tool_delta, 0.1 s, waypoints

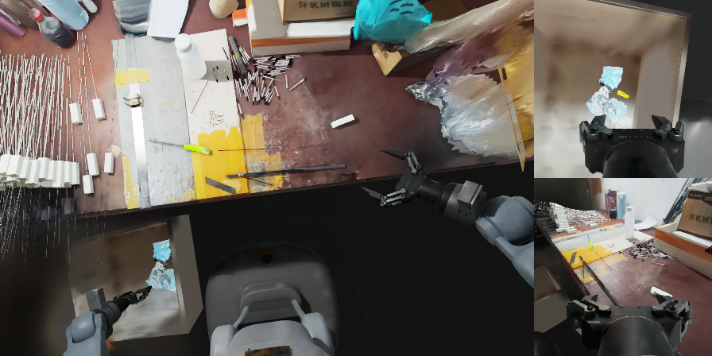R 262 793 101, -72 56 42, 50 0 86, 103. L -468 1273 -303, 16 98 15, 94 -20 29, 83. Camera 1646, 1 100 10, 100 -1 0

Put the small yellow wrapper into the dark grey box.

R500500500500500500501 L513514462501502501512
